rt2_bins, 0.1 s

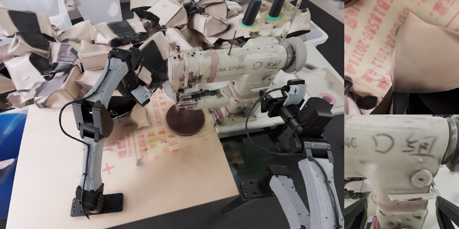R 263 -348 297, 98 8 -17, 8 -100 -1, 79. L 408 167 141, 0 -3 -100, -67 74 -2, 15. Camera -152 44 850, 54 -4 -84, -10 -100 -2

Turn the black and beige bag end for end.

0 128 128 128 128 128 128 47 128 128 127 128 128 128 255
